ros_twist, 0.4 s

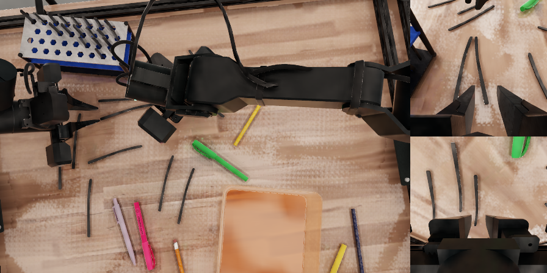R 171 32 39, 25 23 -94, -70 71 -1, 22. L 149 202 43, 5 -77 -64, -100 -5 -3, 21. Camera 5 -8 699, 11 -1 -99, -11 -99 0

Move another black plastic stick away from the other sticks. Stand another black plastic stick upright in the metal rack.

right_twist: {linear: {x: 0.001, y: 0.000, z: 0.000}, angular: {x: 0.00, y: 0.00, z: 0.00}}
right_gripper: {position: 0.022}
left_twist: {linear: {x: 0.007, y: 0.000, z: -0.001}, angular: {x: 0.00, y: 0.05, z: 0.06}}
left_gripper: {position: 0.022}
